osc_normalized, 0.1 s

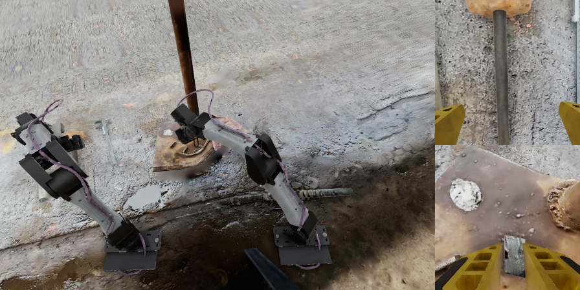R 408 123 104, 47 31 -82, 53 -85 -2, 20. L 342 608 109, 33 12 -94, 38 -93 1, 94. Camera -190 -3 916, 56 -1 -83, -3 -100 -1

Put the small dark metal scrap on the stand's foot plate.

[0.000, 0.000, 0.002, 0.000, 0.000, 0.000, 1.00, 0.000, 0.000, 0.000, 0.000, 0.000, 0.000, -1.00]
